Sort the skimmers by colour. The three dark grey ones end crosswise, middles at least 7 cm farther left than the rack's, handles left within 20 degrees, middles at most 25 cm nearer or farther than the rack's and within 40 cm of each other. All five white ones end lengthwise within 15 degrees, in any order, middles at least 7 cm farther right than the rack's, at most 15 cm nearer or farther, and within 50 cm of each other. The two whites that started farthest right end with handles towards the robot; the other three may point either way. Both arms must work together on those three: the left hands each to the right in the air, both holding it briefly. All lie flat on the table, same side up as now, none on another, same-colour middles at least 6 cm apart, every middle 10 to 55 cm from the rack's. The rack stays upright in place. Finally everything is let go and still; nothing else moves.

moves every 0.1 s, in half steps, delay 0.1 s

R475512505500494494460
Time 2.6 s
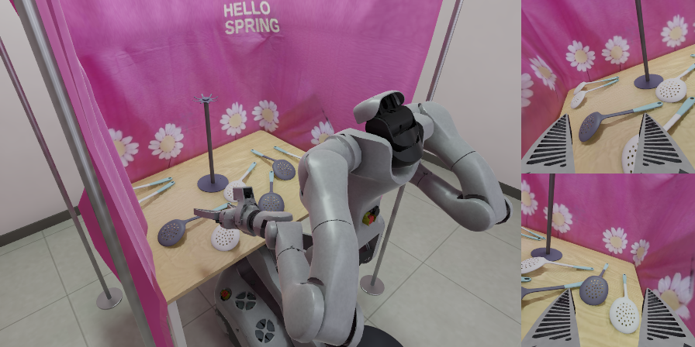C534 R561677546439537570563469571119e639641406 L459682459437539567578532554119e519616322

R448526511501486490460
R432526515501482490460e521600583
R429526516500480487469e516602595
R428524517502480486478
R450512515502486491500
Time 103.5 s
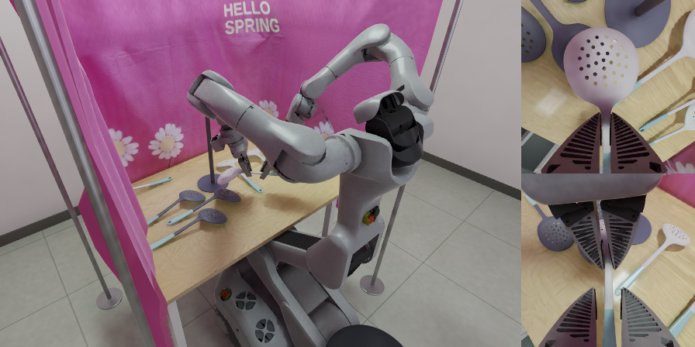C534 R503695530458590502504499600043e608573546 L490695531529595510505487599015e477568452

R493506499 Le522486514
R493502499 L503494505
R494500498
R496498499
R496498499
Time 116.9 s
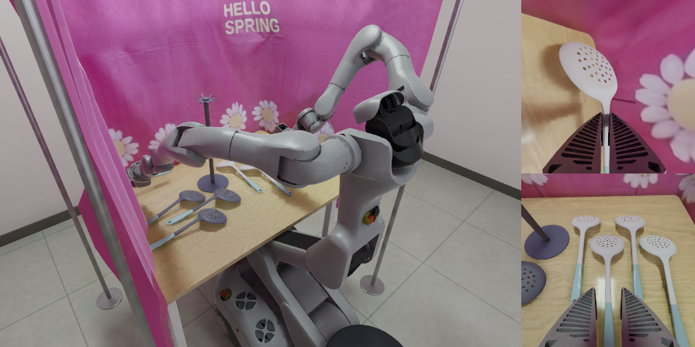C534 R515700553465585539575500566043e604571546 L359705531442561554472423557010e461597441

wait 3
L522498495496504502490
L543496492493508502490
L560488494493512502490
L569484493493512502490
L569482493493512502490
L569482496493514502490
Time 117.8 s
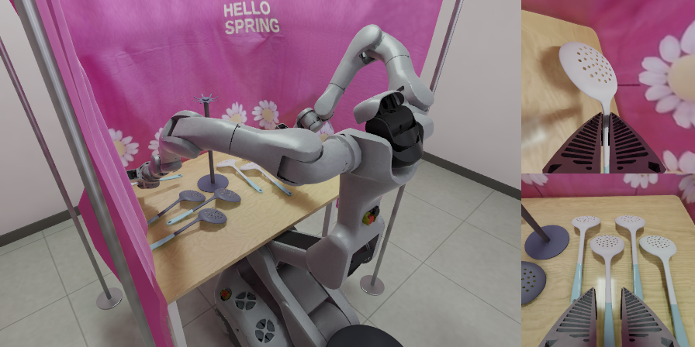C534 R515700553465585539575500566043e604571546 L373705528445564554478427564010e460588437

L572484496493514502490
L572484496495514503490
R500500497498496499500 L571484497495514503490e496466471
R500500494497492497500 L572486498494514500490e496470471
R500498497498490496500 L572490493494512500490
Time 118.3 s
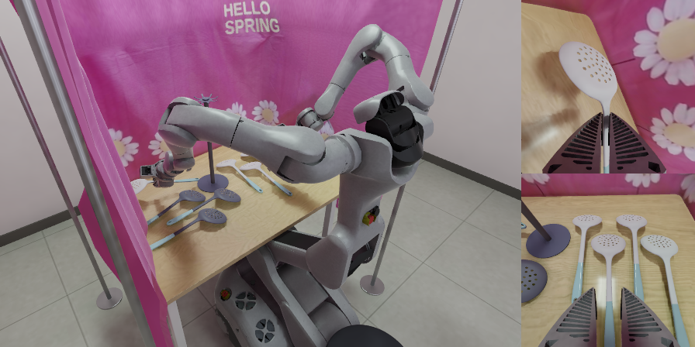C534 R515701552465586538574500568043e605571545 L391702526451566557489430571010e460577432

R497496497498488496500 L572490493494514500490
R495494493498486496500 L572488498494514500490
R495494493498484496500 L572486501496514502490
R495494493498482496500 L575488501497516500490
R495494493498484496500 L575488501497516500490
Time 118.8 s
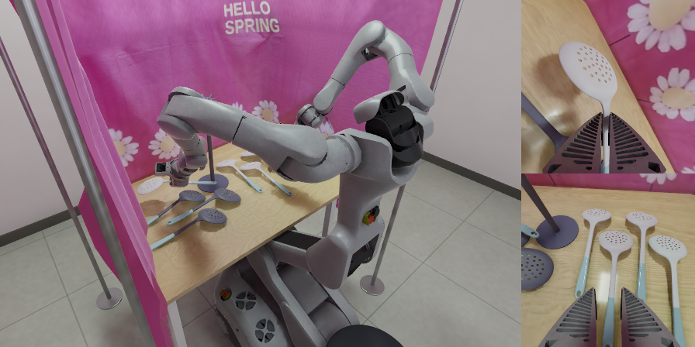C534 R515700550464588532566500576043e606568544 L409700525458569559498434575010e461570429

R495492493498484496500e516498500 L573488504497514500490
R496492492497484495500e517500501 L573488504497514500490
R493492489495484496500 L574490503500514500490
R492490491497482497500 L573490504500514500490
R493488489497482497500 L574492505498514499490
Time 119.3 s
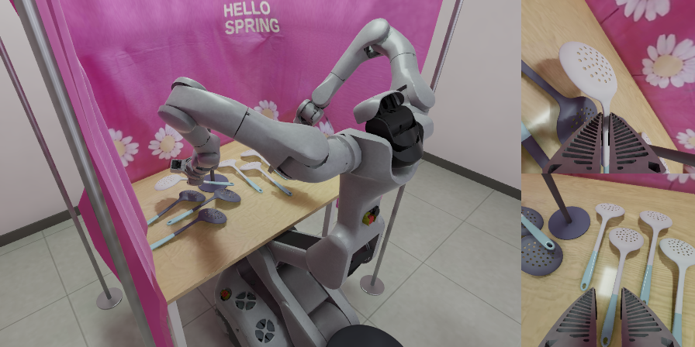C534 R514699547464590524554500584043e609566544 L428698525465570563508435576010e463565428

R496490492498484496500 L574492508500516500490
R496490492498484496500 L573492507500516500490
R495488488498484496500e506498500 L574494505500514500490
R493486486498482496500e506500500 L574492508501514498490
R492486485497482497500 L575492511503514497490e519484521
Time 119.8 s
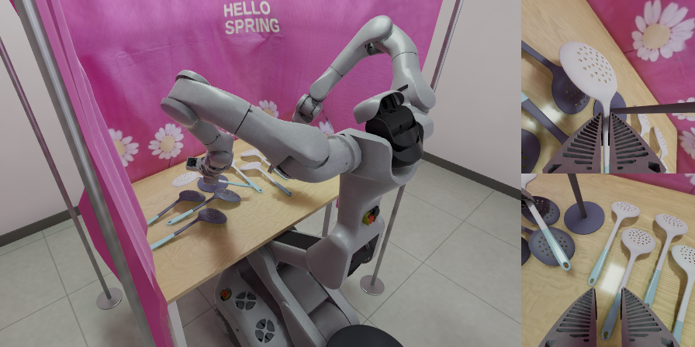C534 R513697544464592516542500591043e609564543 L447697526474570567517435574010e466561429

R493482484498484496500 L575492514504514498490e520484525
R490476481498484496500 L577498508501514498490
R490476481498484496500 L574496508503514497490
R487472478498484496500 L575496511504512495490
R485466474500482494500 L576496515505512497490
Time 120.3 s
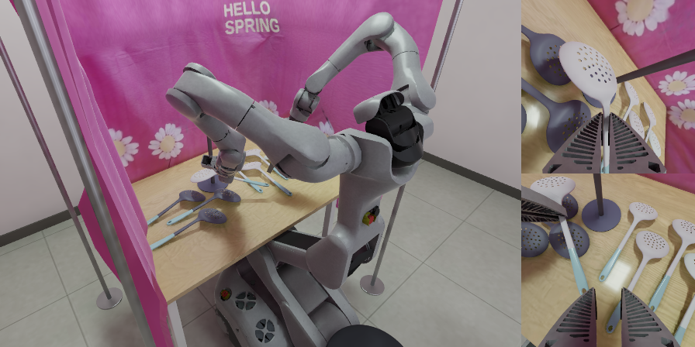C534 R512693538465593509530502596043e607561541 L465694529484568572525432569010e469559433

R485466471498484493500 L576498515504514498490e518498531
R484478473498486493500 L576500515504514495490e521498534
R482492474498486496500 L576500515504514495490
R482500474498488496500 L571502513504512495490
R490502484498492496500 L544504506503506497490
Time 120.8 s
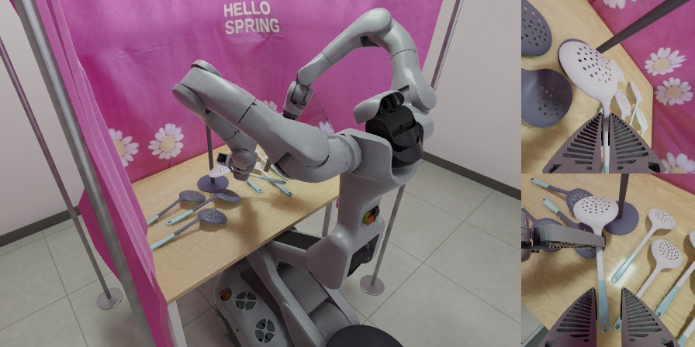C534 R507687532469595503518503598043e602558539 L483693534494564576531428563010e472559438

R491518492 L520504501
R490532497 L508502499e511496512
R488532498e486532514 L504500501e514494512
R489526501e488530514
R494524500
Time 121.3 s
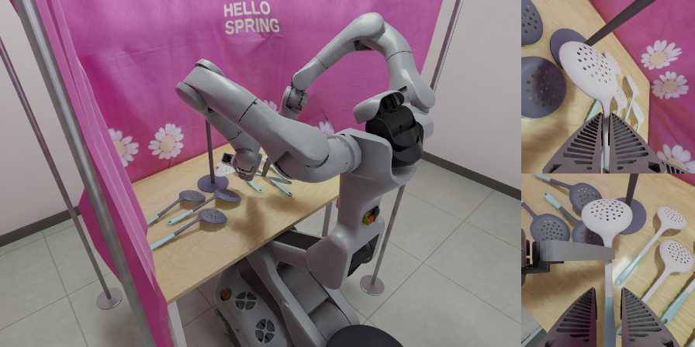C534 R505692530470595501515503599043e597562540 L488693534497563577531427561010e473560441

R494518500 L498504499
R492514501 L498504499
R493510502
R494510500
R493508502
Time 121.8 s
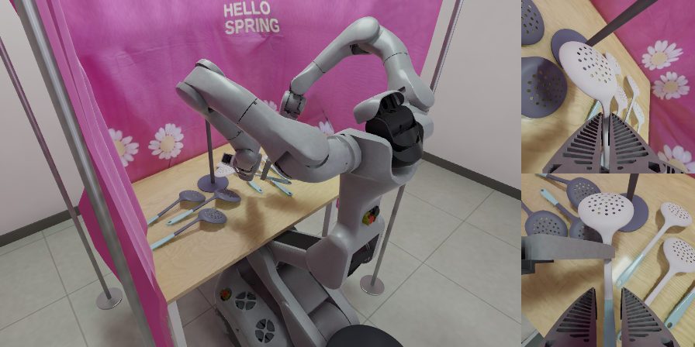C534 R504697530470595501515504599043e595565541 L487693534496564577531427561010e473559441

R493508502
R494508500
R496504499
R496500502
R496498502
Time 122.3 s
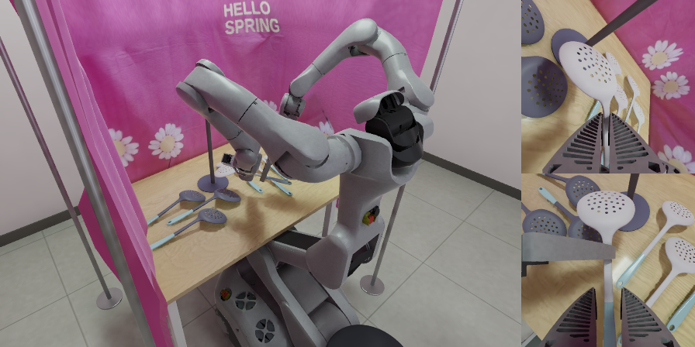C534 R503698530470595501515504599043e594566542 L487693534496564577531427561010e473560441

hold
hold
hold
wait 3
R500500500500500500460
R500500500500500500460
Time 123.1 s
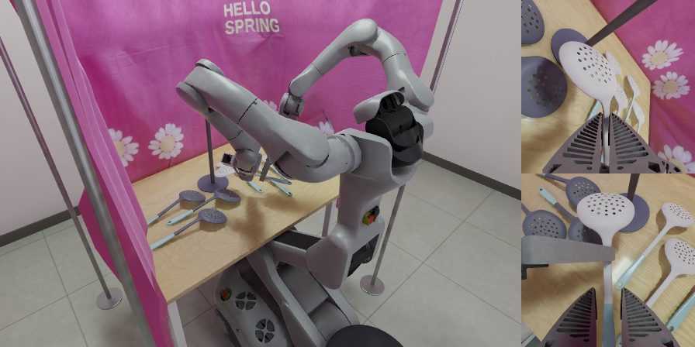C534 R503698530470595501515503599033e594566542 L487693534496564577531427561010e473560441

R500500500500500500477
R500500500500500500487
R500500500500500500487
R500500500500500500487
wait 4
L500500500500500500535
L500500500500500500535
L500500500500500500526
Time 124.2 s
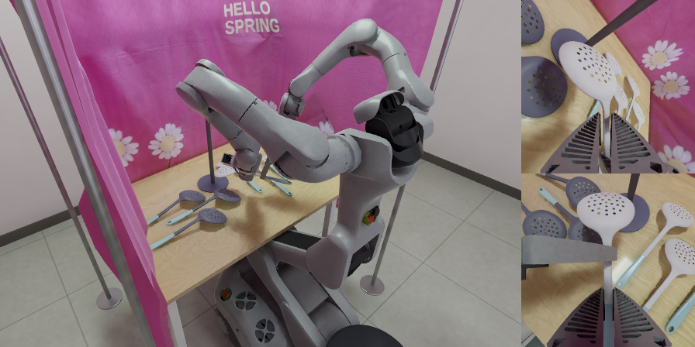C534 R503698530470595501515503599014e594566542 L487693534496564577531427561028e473559441

L500500500500500500505
hold
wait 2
L498482477
L498464453
L489458446497496503500
